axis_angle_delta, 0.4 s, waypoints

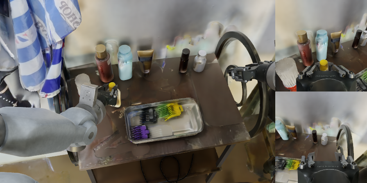R 495 -167 261, 68 12 -72, 18 -98 0, 58. L 566 205 129, 78 -32 -54, -38 -92 0, 23. Camera -10 184 957, 55 -6 -84, -11 -99 0

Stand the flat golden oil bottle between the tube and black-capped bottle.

right position: 0.0 0.0 0.0; gripper: 5.9
left position: 0.1 0.0 0.2; rotation: -0.61 -0.79 0.03 0.2; gripper: 1.3
